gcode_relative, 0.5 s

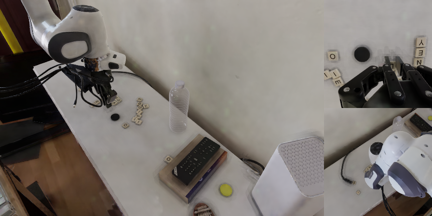R 448 -26 29, -4 0 -100, 5 100 0, 17. Camera 177 -588 575, 51 50 -70, 69 -73 -3

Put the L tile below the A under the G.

G91 G1 X-1.4 Y1.4 Z-2.0 A-0.1 B0.0 C0.6 S0.0
